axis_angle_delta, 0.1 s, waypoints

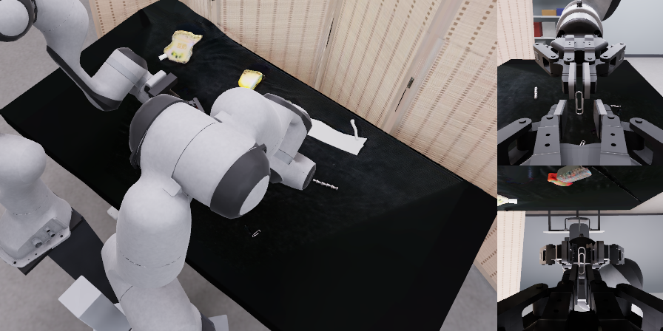R 437 -15 190, -1 98 -18, -100 0 1, 7. L 436 14 166, 0 -99 -17, -100 0 1, 27. Camera -70 -540 1130, 43 33 -84, 60 -80 0

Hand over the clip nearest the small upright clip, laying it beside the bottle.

right position: 0.0 -0.1 0.0; rotation: 0.74 -0.55 -0.39 0.2; gripper: 0.0
left position: 0.2 -0.4 -0.8; rotation: 0.90 -0.41 -0.13 0.6; gripper: 2.7
